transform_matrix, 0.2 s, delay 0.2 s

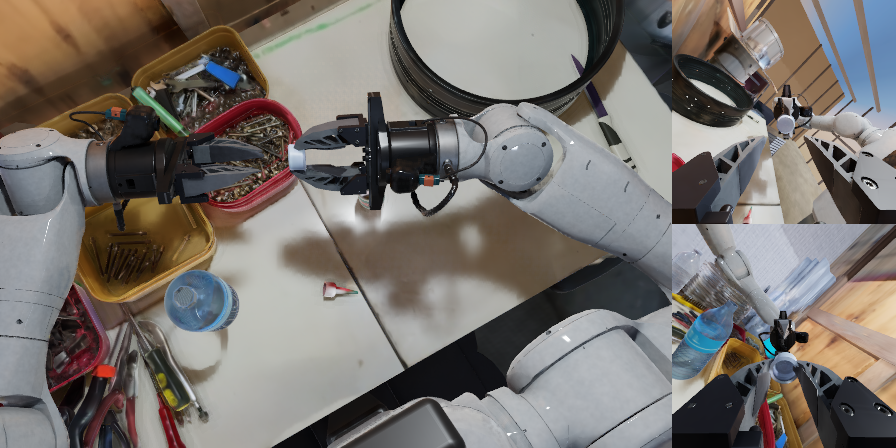R 367 -100 289, 43 90 1, 64 -31 70, 31. L 391 -42 286, -43 -90 0, -64 30 71, 49. Camera 134 -16 994, 19 -11 -97, -49 -87 0
right matrix: -0.640 0.639 0.426 0.367 0.295 -0.307 0.905 -0.100 0.709 0.705 0.008 0.289; gripper: 0.031
left matrix: 0.637 -0.642 -0.427 0.391 -0.304 0.299 -0.904 -0.042 0.708 0.706 -0.005 0.286; gripper: 0.049

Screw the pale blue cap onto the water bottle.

right matrix: -0.645 0.638 0.420 0.366 0.292 -0.302 0.907 -0.098 0.706 0.708 0.009 0.288; gripper: 0.000
left matrix: 0.639 -0.640 -0.427 0.391 -0.302 0.301 -0.904 -0.042 0.708 0.706 -0.001 0.286; gripper: 0.048
